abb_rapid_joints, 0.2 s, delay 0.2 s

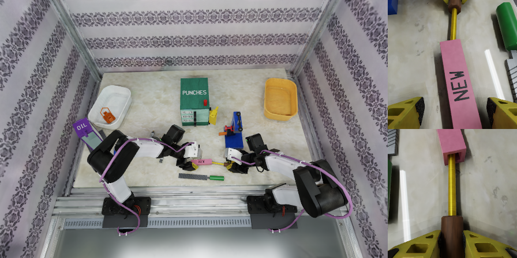R joints 20 73 19 -12 -36 -52, 175 -143 15, 12 65 -75, 98 -18 -1, 18. L joints -40 100 40 1 40 47, 196 6 22, -11 -74 -67, -99 14 1, 57. Camera -162 3 957, 49 1 -87, -1 -100 -2
T_ROB_R: MoveAbsJ [19.9,73.5,18.6,-12.0,-35.5,-52.5], vmax, fine, tool0;
T_ROB_R: g_MoveTo 17.7;
T_ROB_L: MoveAbsJ [-40.3,100.4,39.9,0.5,40.3,46.6], vmax, fine, tool0;
T_ROB_L: g_MoveTo 57.3;

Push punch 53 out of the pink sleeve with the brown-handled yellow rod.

T_ROB_R: g_MoveTo 0.0;
T_ROB_L: MoveAbsJ [-41.0,100.4,38.6,2.3,39.1,46.1], vmax, fine, tool0;
T_ROB_L: g_MoveTo 57.6;
